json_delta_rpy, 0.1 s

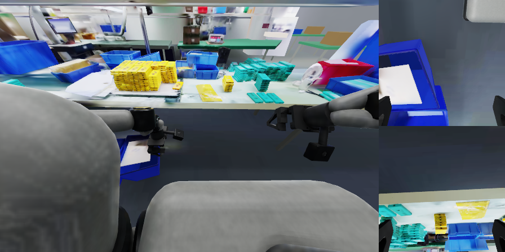R 325 -264 215, 58 1 -82, 5 100 4, 89. L 355 192 35, 1 2 -100, -100 -2 -1, 89. Base. Camera 67 60 469, 70 -1 -71, -1 -100 0

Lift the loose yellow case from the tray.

{"right": {"position": {"x": 1.0, "y": -1.6, "z": 7.2}, "rotation": {"roll": -0.3, "pitch": -0.1, "yaw": -0.2}}, "left": {"position": {"x": 0.1, "y": -0.3, "z": 7.0}, "rotation": {"roll": -0.2, "pitch": 0.1, "yaw": 0.1}}}
